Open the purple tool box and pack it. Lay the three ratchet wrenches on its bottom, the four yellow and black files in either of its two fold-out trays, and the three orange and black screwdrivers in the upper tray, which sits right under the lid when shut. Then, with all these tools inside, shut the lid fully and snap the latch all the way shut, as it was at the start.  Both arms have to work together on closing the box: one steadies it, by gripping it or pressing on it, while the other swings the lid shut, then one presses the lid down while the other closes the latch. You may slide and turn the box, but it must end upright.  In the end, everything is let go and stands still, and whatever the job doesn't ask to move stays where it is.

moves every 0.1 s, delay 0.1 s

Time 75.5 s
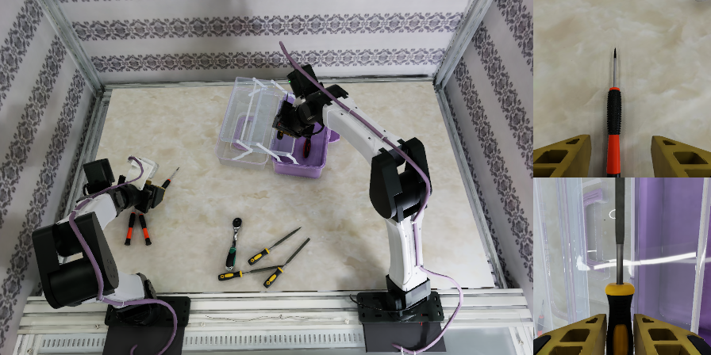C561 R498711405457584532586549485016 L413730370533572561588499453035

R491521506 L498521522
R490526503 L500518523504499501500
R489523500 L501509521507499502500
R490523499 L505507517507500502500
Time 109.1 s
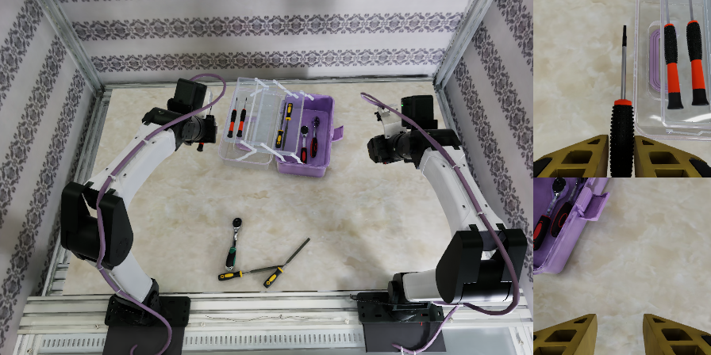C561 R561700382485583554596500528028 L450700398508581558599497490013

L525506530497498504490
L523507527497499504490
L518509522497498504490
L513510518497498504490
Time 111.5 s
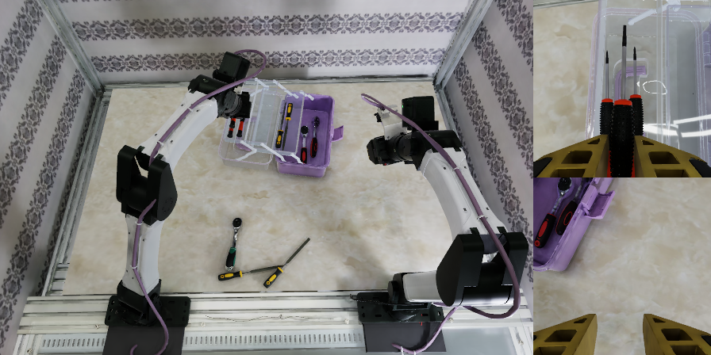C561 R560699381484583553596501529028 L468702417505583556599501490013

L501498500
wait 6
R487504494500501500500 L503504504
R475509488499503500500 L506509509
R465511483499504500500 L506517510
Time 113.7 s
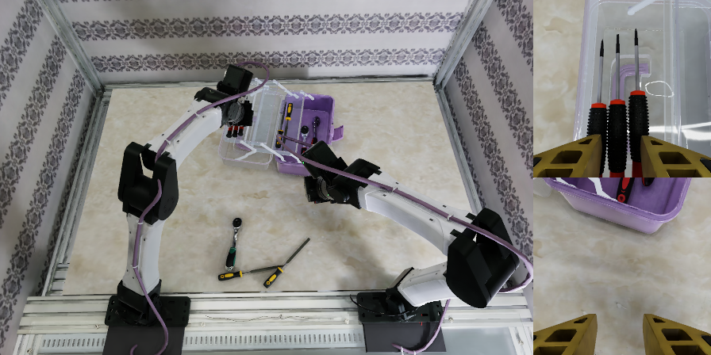C561 R522714360491588546598500519029 L469711418505582557599501490022

R466501489502512500500 L486452487499502499500
R465499488502512500500 L476458479500503499500
R466500487501511499500 L468466470500504498500
R468502485500511499500 L460476465500504498500
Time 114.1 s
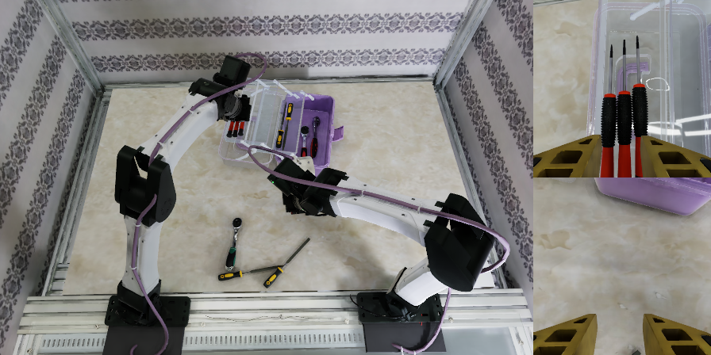C561 R509718355493589546599501512029 L467702415505583556599502488022

R470503485500511498500 L458485465499504498500
R470504484500510497500 L462490469500504498500
R469505484500510497500 L467491471501505498500
R470505483500510497500 L468489471502506497504
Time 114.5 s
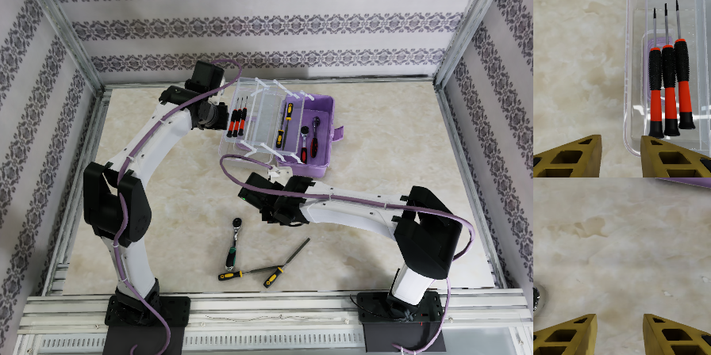C561 R496721349494589545600503506029 L454699403504585553599503488022

R471505482500510496500 L469486473504506496500
R471505482500509496500 L469485474505506496500
R472506482500509495500 L469486474505506496500
R473507482500509495500 L470487474505506496500
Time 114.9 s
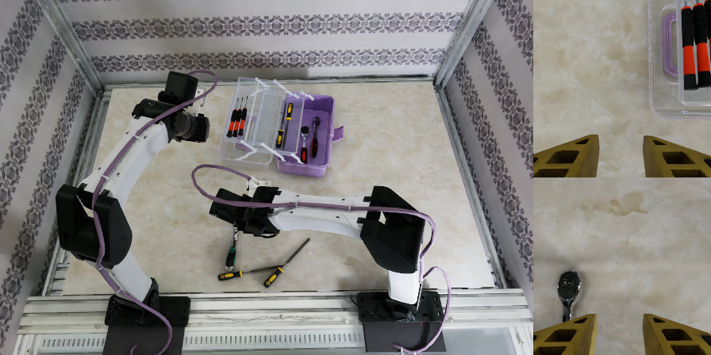C561 R483724343496590543600504500029 L443697393505585552599503486025

R474507482500509494500 L470489473504506496500
R477506482500508494500 L473490474504506497500
R482505484500507494500 L478493476503507497500
R489504486500506493500 L483496477502507497500
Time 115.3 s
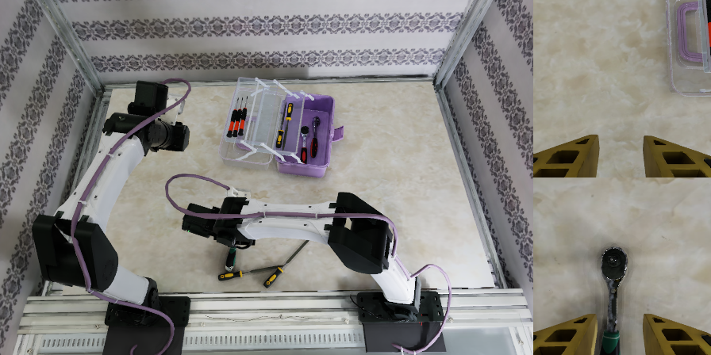C561 R470728338498591541600505494029 L432693385506584555599503485025

R499502491500505493500 L490499482501506497500
R506500494501503493500 L492501483500505497505
R511499496501502492500 L493501483499505497505
R510499497501501493500 L492502482499504497500
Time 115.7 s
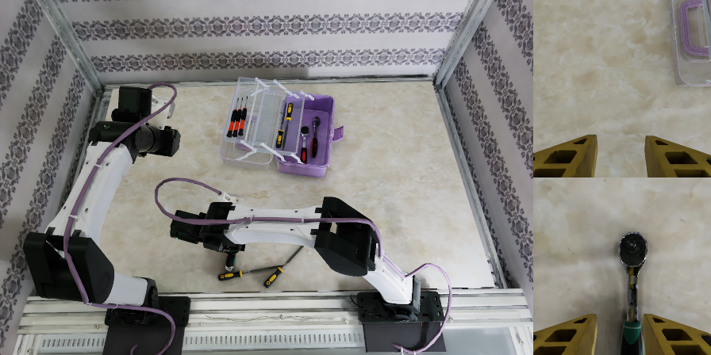C561 R466729335500592540599505489029 L428691382508582556598502482030

R508499497501500493500 L492502482499504498500
R508499497501500494500 L494502483499504498500
R507499497502500494500 L495502484499504497500
R507500498501500495500 L494503484499504497500
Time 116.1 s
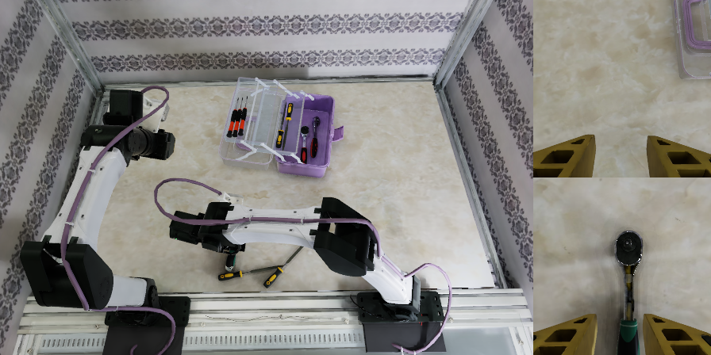C561 R467728335502592540599502489029 L425691379508582556598503481030

R505500500501500496500 L494503484499504497500
R504500501 L497503486499503497500
R502499501 L500503488499503497500
L502504489499503497500
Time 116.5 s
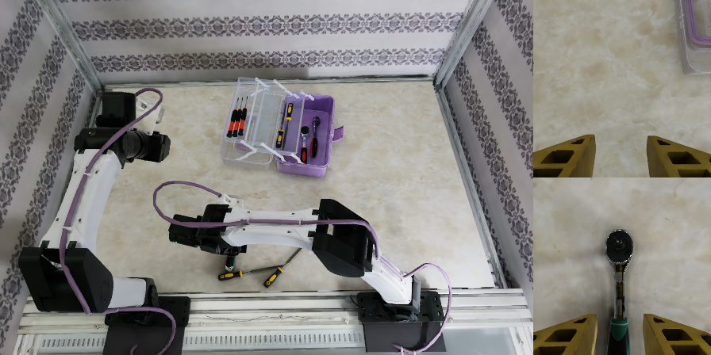C561 R468729334506591541599499489029 L423691378508583556598503481030

L502504490499503497500
L502503490499503497500
L502503490499503497500
L501502492500502497500
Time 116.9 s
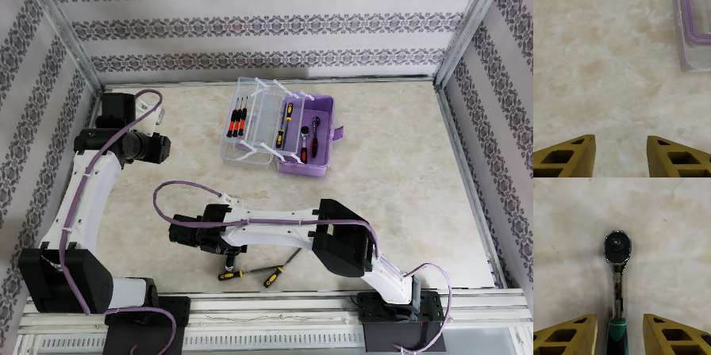C561 R469728334506591541599498489029 L423691377510583555598502479030

L501501495
L501501498
hold
hold
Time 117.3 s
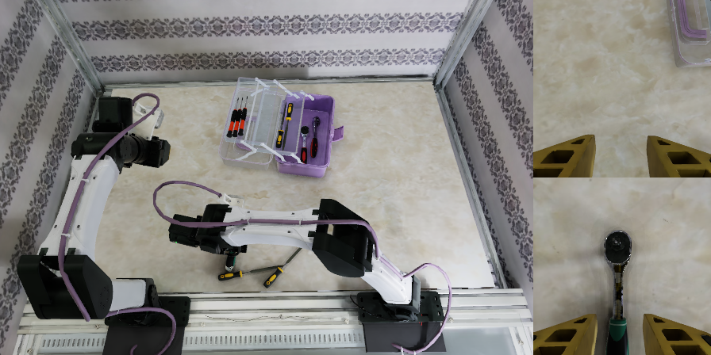C561 R469728334506591541599498489029 L424691375513583555598500478030

hold
hold
R494513503500501501508
R489525505500501501508
R490535506500502501500
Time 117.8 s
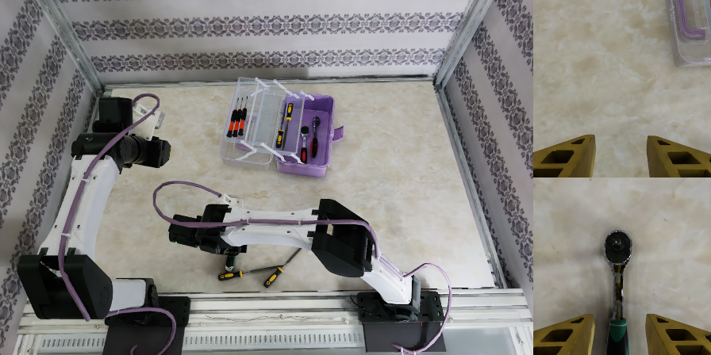C561 R468730334506591541599498489034 L424692375513583554598499478030

R493538505
R497529503501502503500
R501524502501502503500
R503521502
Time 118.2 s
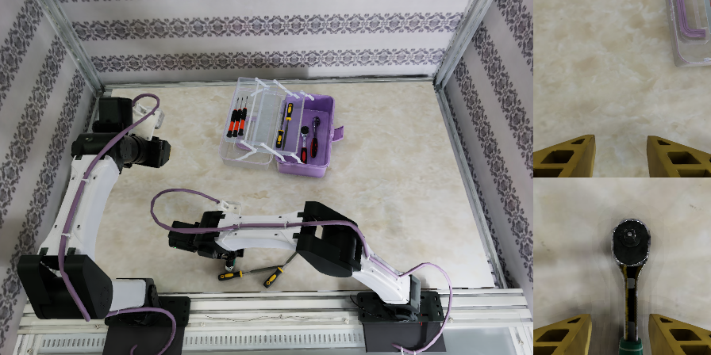C561 R466739335507591541599498488036 L424692375513583554598499478030

R504519502
R504517502
R505516502
R506515502
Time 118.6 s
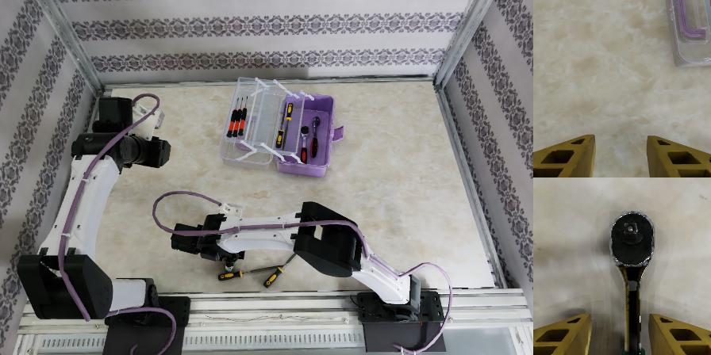C561 R466742335505591541599500488036 L424692375513583554598499478030

R508515502
R508513501499501499464
R508513501499501498464
R507508502499501499486
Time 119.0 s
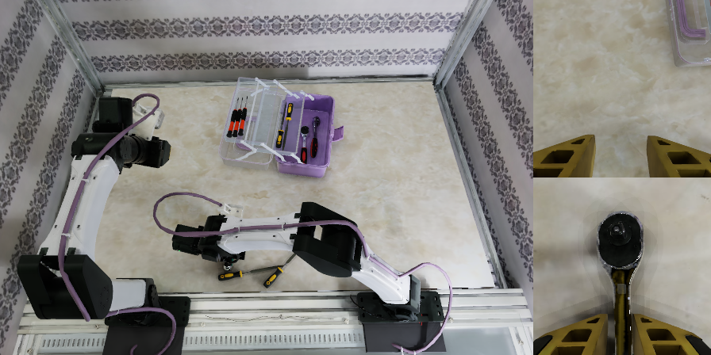C561 R466743335505590542599500488013 L424692375513583554598499478030

R508503504498501499491
R508496503498501499491
R507489502498501499491
R507475502
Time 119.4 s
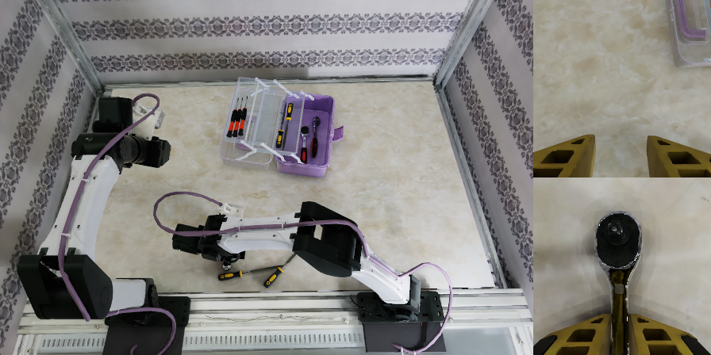C561 R467743336505590542599500487011 L424692375513583555598499478030

R507461501
R511451505 L509505490500501501500
R519446508 L518511480500503501500
R531447512498500503491 L525514471500504500500
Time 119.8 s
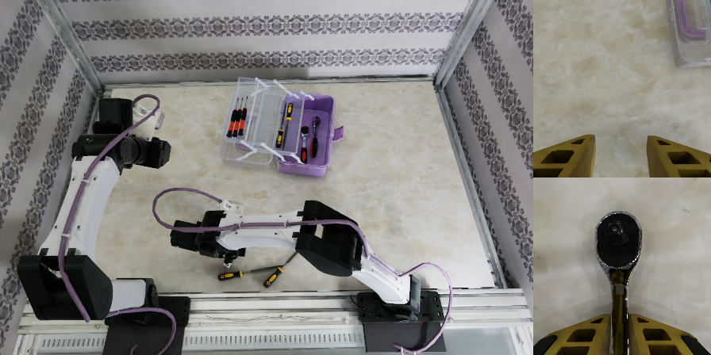C561 R468738336509591542599497486011 L424693374513583554597500477030

R537451515498500504491 L531512469501505500500
R545462515497499503491 L530511471502504500500
R546472513496498502491 L528512472501503500500
R544477512496497502491 L527514472501502500500
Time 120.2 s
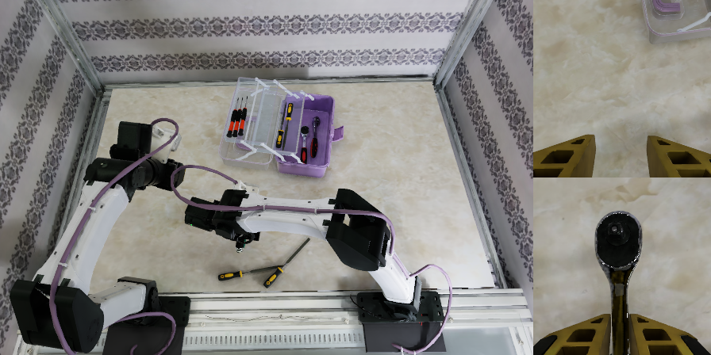C561 R479726343508591542599499483011 L434698363517583553595500470030

R539476512496496504491 L526513473501502500500
R536474513497496506491 L527514472501501500500
R534474515497495507491 L526513473501501500500
R534476516498495507491 L525513473501500500500
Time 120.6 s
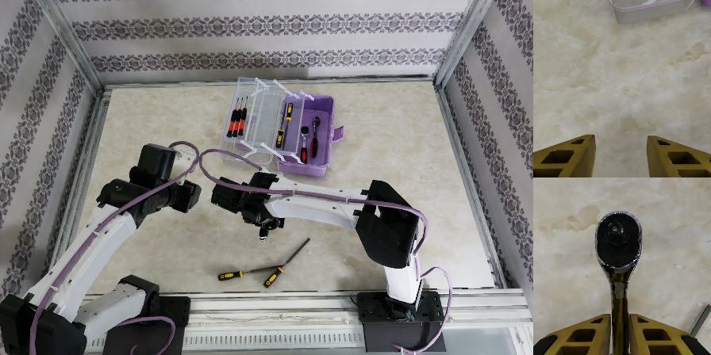C561 R493721348510592538598497482011 L444704353521583552593500463030

R533478518498495507491 L524513473501500500500
R531481521498495507491 L524513473501500499505
R528482523498495507491 L524514473501499499505
R525484527498494507491 L524514474502499499500
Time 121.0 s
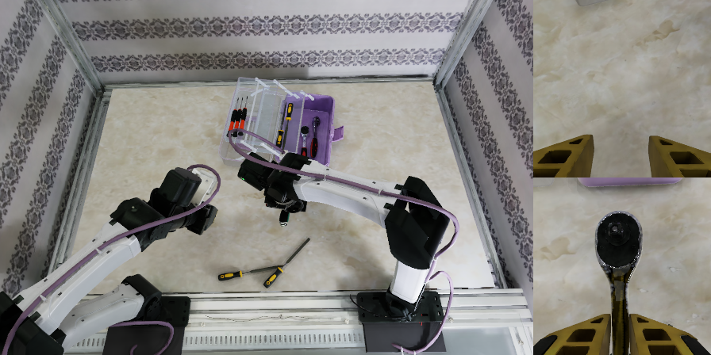C561 R505716356509593536598498481011 L454709342524583549590500456033

R523486528498494507491 L524513474502498500500
R519488532499494507491 L524512475502498500500
R514487535500493508491 L523512476502497499500
R507487540501493509491 L523515476502497500500
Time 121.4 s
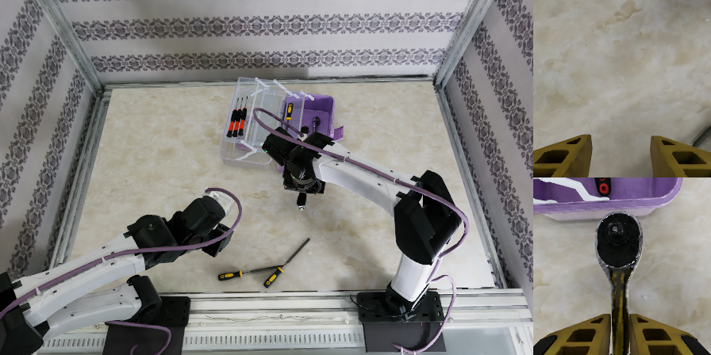C561 R516715365510594531598497480011 L463713332528583548587499450034

R501488544502493509491 L522517475502497501500
R497493547501493508491 L523516475502498500500
R497499547500493507491 L524516476502498500500
R498499547500494507491 L524516476502498500500
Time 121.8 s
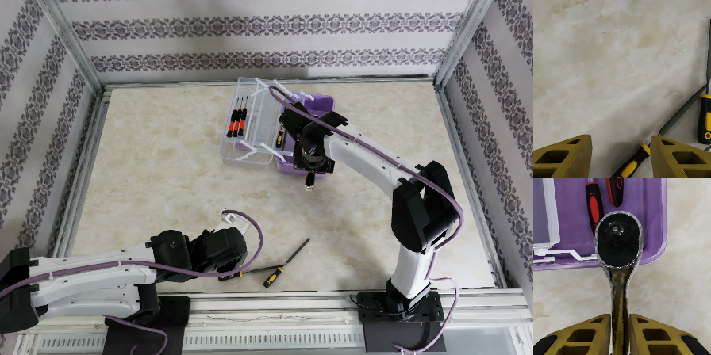C561 R520714379507595530598499480011 L472719322530583546584499446034

R499498546501494507491 L525516475503498500500
R499497546501494507491 L525515475503498499500
R500497545501494507491 L527513475503499499500
R500497541500495507491 L527510477503499498505
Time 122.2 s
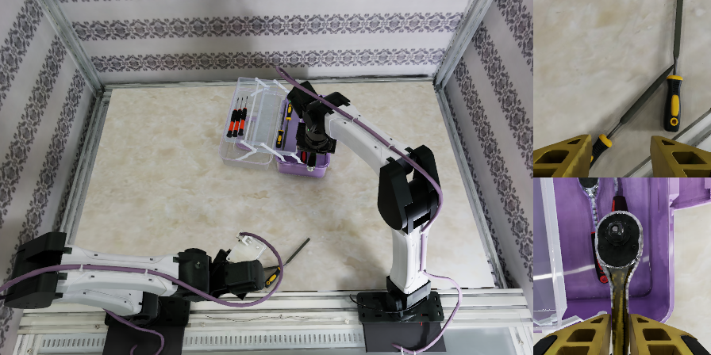C561 R522715394504595530598502481011 L480725312531584544582501442034

R501498535499495506491 L526506480503499497505
R500498527499495505491 L526500484503499496500
R497497516499495505491 L520496491503498496500
R497496512499495505491 L513494496504497497500
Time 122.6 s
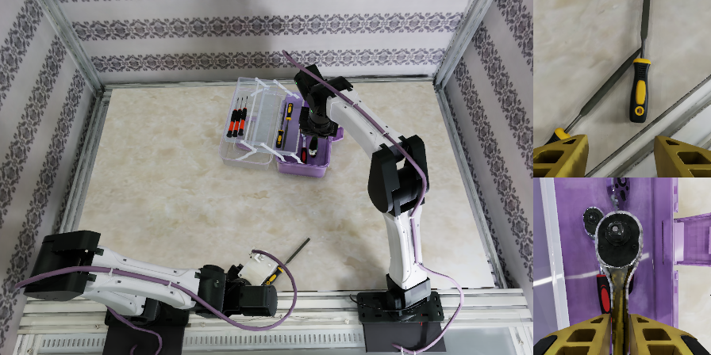C561 R524716407502595530598504481011 L487730305532584543580500440039

R496496512499495505491 L508494500504497498500
R497495514500496505491 L506494501504498499500
R498496514501496505491 L505495501504499500500
R498497511500496505491 L505495501504499500500
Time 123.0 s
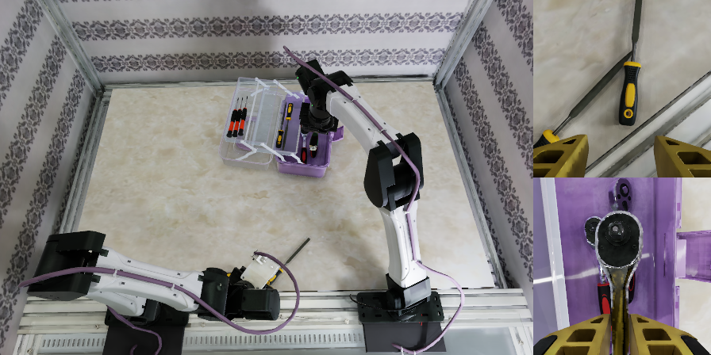C561 R524716409501596529598504482011 L488730305533583544581499441039

R497496511500496505491 L503496501503499501500
R497496512500497505491 L500498501
R497496512501497505491 L498499501
R497496509501497505491 L496501500
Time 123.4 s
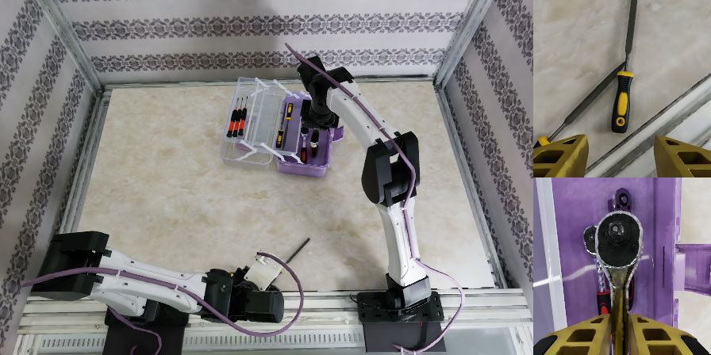C561 R524717412501596528598504482011 L490728305534582546582499442039

R496496505501497505491 L495502500
R495495504501496505491 L496502500
R495495504501496505491 L496502500
R495495504501497505491 L498501500
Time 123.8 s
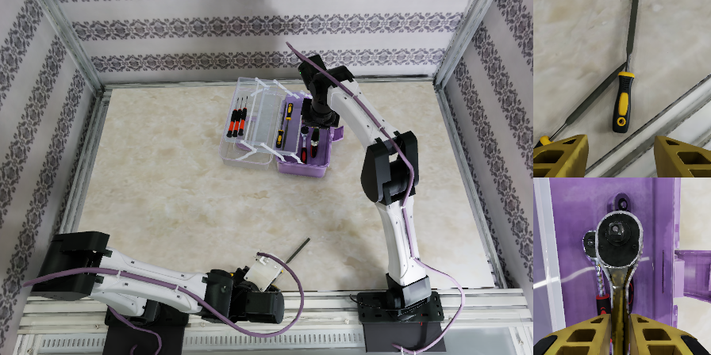C561 R525717413501596528598504482011 L490728305533582547582500442039

R495495505501497505491
R496495505502497504491
R497497503501498503491
R497499502
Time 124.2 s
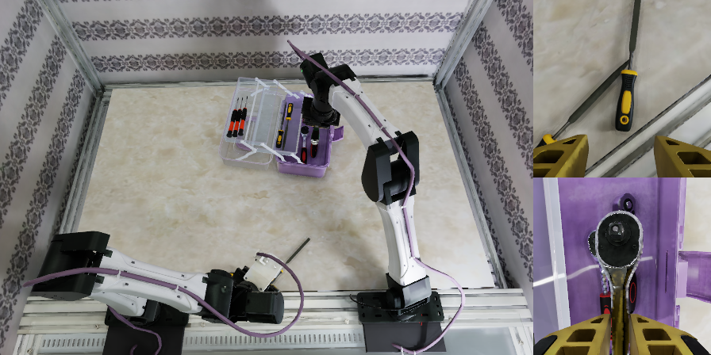C561 R524716413498596527599507484011 L489728305533582547582501442039

R497499502
R498499502
R499499503
R499499503
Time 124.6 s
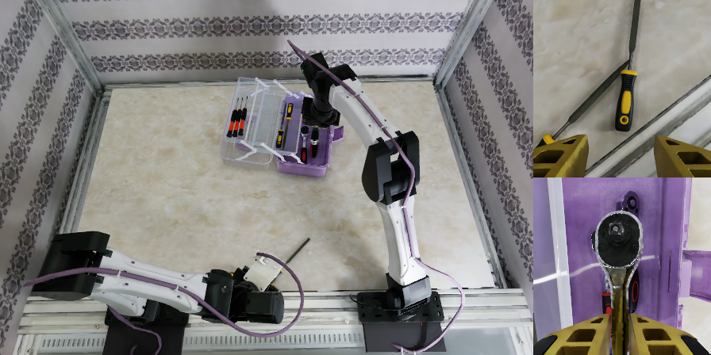C561 R524716413496596527599508485011 L489728305533582547582501442039

R500499502
R500499502
hold
hold
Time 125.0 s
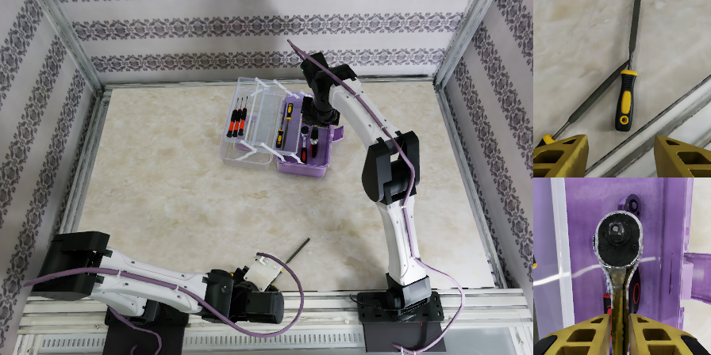C561 R524716414496596528599508485011 L489728305533582547582501442039

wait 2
R504498503 L501500500500506500500
R509497507 L502500500500513500500
R507508508 L510508501499512500500
R505523505 L520517503499509498500
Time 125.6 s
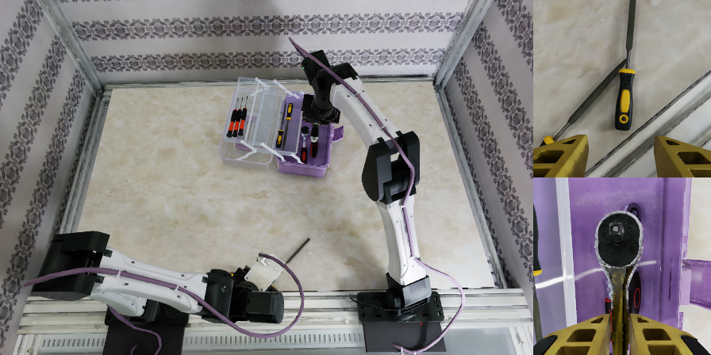C561 R524715416496595530598509485011 L489729305533583546578503438039

R501536500 L519526505499505497500
R497546497497499499491 L514534506499504498500
R497549495497499499491 L507529506499503497500
R496547496 L504524506498502496500
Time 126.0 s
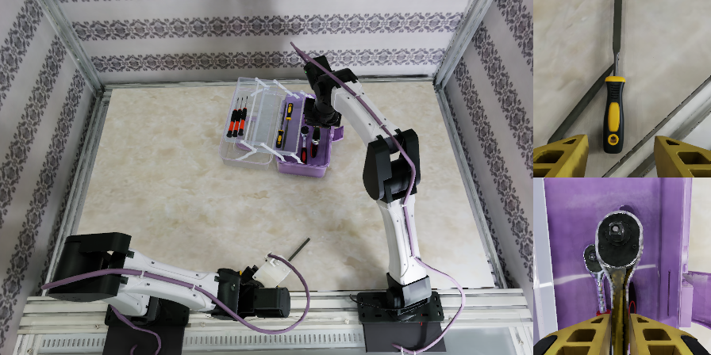C561 R526723416496596529598509484011 L493736306533583544576504435039

R495539497 L505517504498502495500
R495534496 L504514503499502495500
R497525493 L503512502499502496500
R498519491 L501511502499502497500
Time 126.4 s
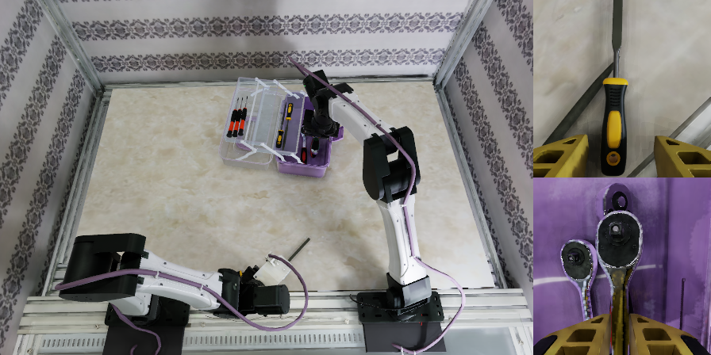C561 R526733416497596528598508484011 L494741308535583544575503434039

R499511490500499500514 L499511502
R499503490500499500507 L496511502
R501497487499499499505 L496510502499501498461
R503493484 L496509501499501498461
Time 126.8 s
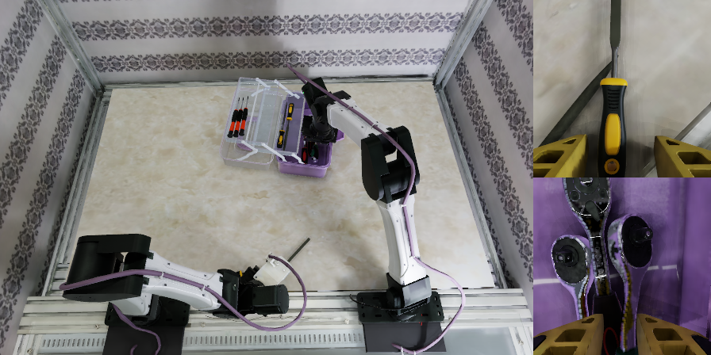C561 R525738415496596529598509485019 L494742308537582544575502434028

R504479484 L496506502499501500484
R504465486 L497503503499501500485
R504451489 L496496503499501501485
R502438493 L496489503499500500485
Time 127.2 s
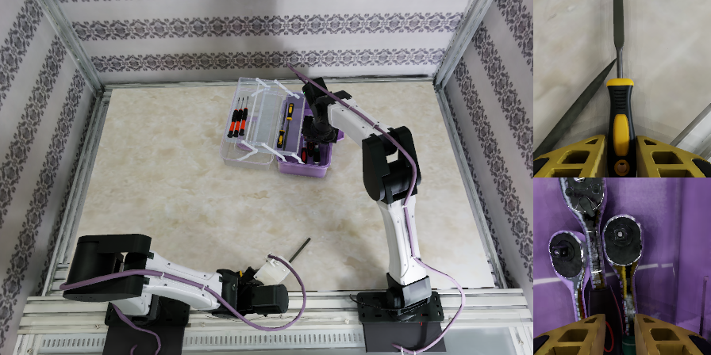C561 R525736414496596528598509485018 L494743308538582544575501434016

R504434496503496501500 L496476502
R508438494503493502500 L498462502
R517458487505487503509 L500454508499499499490
R523472484507483505509 L497455515
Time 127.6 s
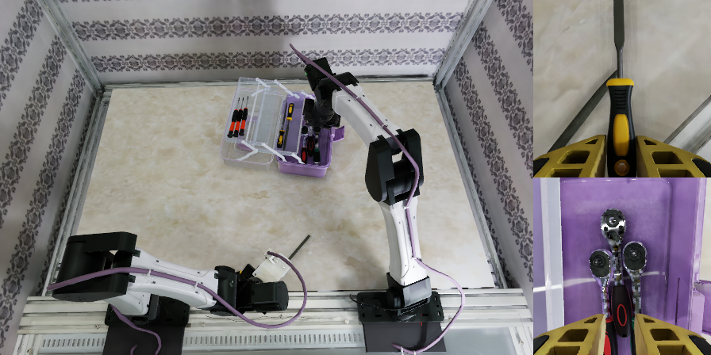C561 R525720418493594534599511489019 L494736309537582544575501434016

R523483484510479506512 L491465525499497502490
R516487492514477508507 L487472530499496503490
R509487500518475510511 L488476533499496503490
R505487502519474511508 L492475533499496502490
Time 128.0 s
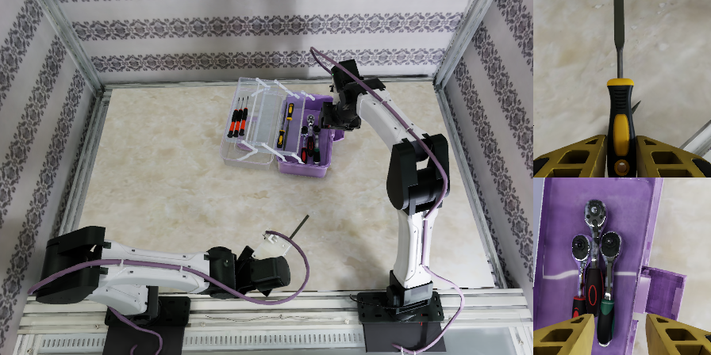C561 R536718413481591537598517508036 L493724319533582547580501441016

R505484503520473511510 L494474533499497500490
R504481503521473511507 L496473533499497499490
R504480501521473512510 L495473533499497499490
R503481498521473512507 L496473533499497499490
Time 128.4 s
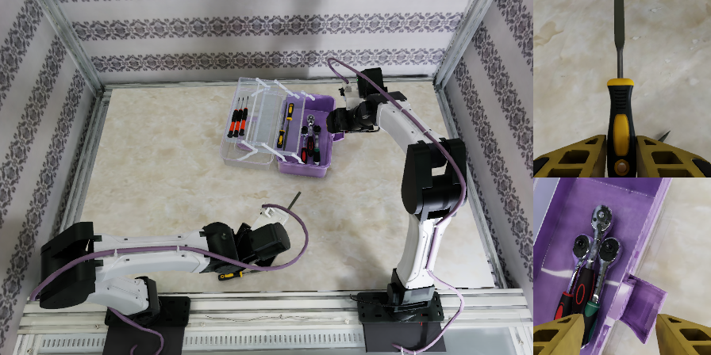C561 R541718414466584543593524528047 L491718330529582549585502447016

R503481497521473512511 L497474534499498499490
R503482495521472511508 L496477534499497500490
R502481494521472511511 L496482534498497501490
R501482493520472511507 L496485534498497501490
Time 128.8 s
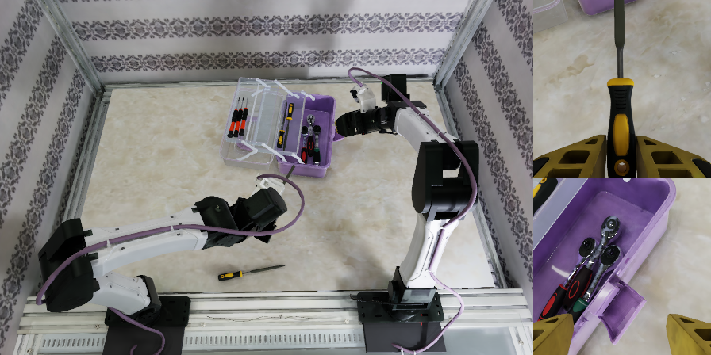C561 R546717416449572546582526550061 L490708342527581552588501453016

R501488491519472512510 L496487536498497501490
R501495490517472512507 L497487537498497500490
R501505490516471512509 L498488538498496500490
R501510491515472512506 L498489538499496500490
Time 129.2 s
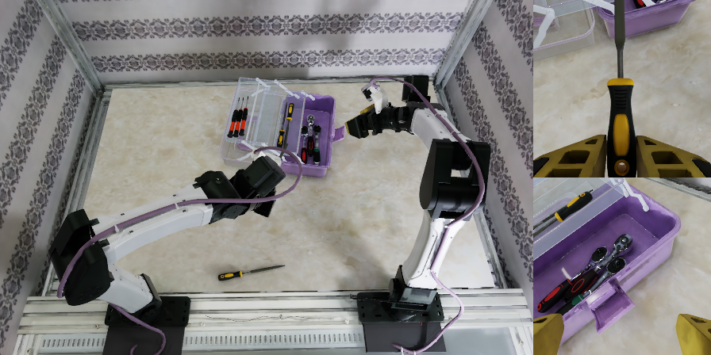C561 R550713416433559545566521572073 L488703355522582553592501460016

R499512490515472513507 L498491538499496500490
R498513487515472513505 L497493539499496499490
R496519486514472514506 L497495541499495499490
R496524484513473514500 L497496541499495499490
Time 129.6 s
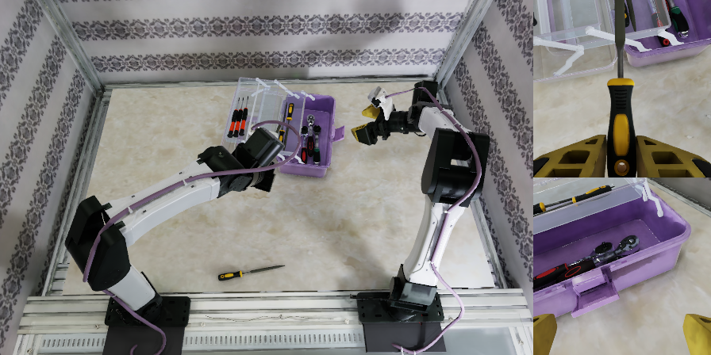C561 R554720418418545534543509590082 L486700370516582555595501469016

R495530481511474515500 L498498541499495499490
R494534478510475516500 L498499541499495499490
R492521477505482514500 L497500542499495499490
R490506475499489512500 L497500542499495499490
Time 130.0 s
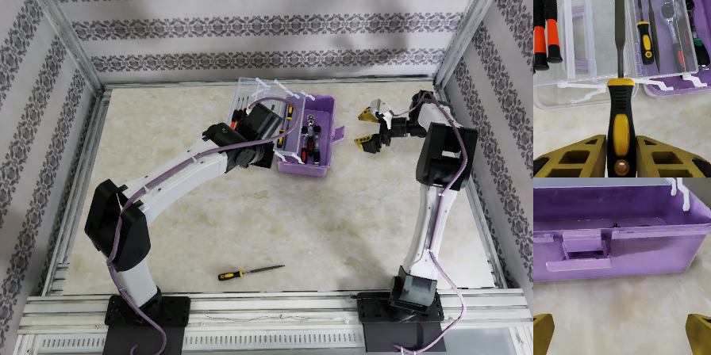C561 R556732420409537521521497598084 L485700382512582556597502476016

R490490477495495511500 L498500528499497499490
R492484486496498510500 L498501525499498499490
R493488489494500509500 L498501523499498499490
R493492489492501508500 L499501527499497499490
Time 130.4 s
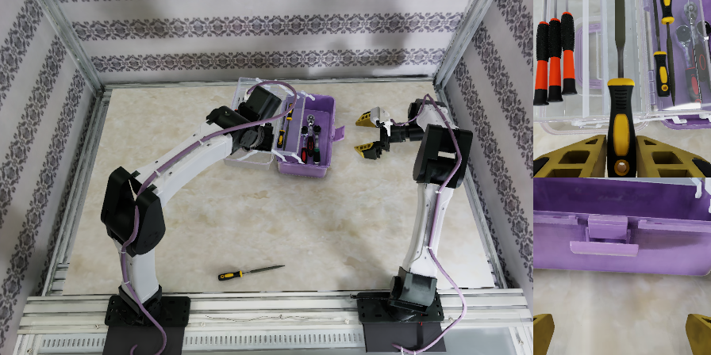C561 R555733416407533515513493599084 L484699392509582556598502482016

R494494490492501507500 L498502520
R495497490492501505500 L498503515
R496498492493500504500 L498502513499499499490
R498499494495500502500 L499501515
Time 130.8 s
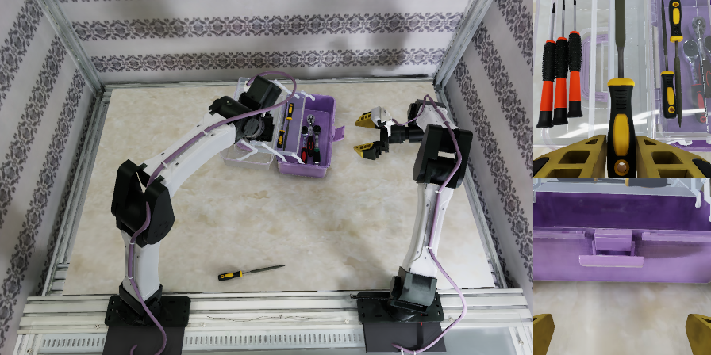C561 R554731414405528514514499599084 L483699399507582556599502486016

R499499497 L498502515499499499490
L498503513499499499490
L498503512
L498503512499499499490
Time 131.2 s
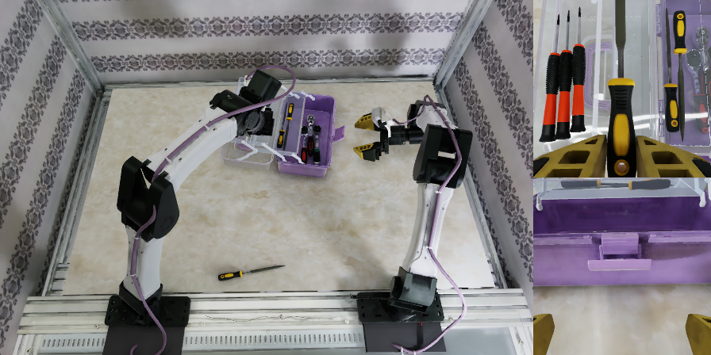C561 R553731413405528513514502599084 L483699402506582556599502487016

L498503512
L499503510
L498503506
L499503504
